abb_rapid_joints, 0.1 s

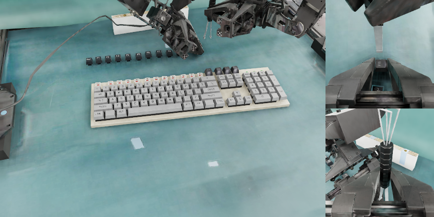R joints 1 15 54 58 -70 -17, 157 -96 128, 78 62 -13, 62 -78 0, 11. L joints 23 36 12 82 -20 -62, 154 -78 17, -6 -75 -66, -100 7 0, 15. Camera -447 179 487, 65 -17 -74, -24 -97 1
T_ROB_R: MoveAbsJ [0.8,15.4,54.1,57.9,-69.7,-16.9], vmax, fine, tool0;
T_ROB_R: g_MoveTo 10.9;
T_ROB_L: MoveAbsJ [22.7,36.2,12.3,81.7,-20.5,-62.5], vmax, fine, tool0;
T_ROB_L: g_MoveTo 14.9;

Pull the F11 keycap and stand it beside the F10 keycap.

T_ROB_R: g_MoveTo 0.0;
T_ROB_L: MoveAbsJ [22.6,36.3,12.4,80.3,-20.5,-61.2], vmax, fine, tool0;
T_ROB_L: g_MoveTo 5.4;
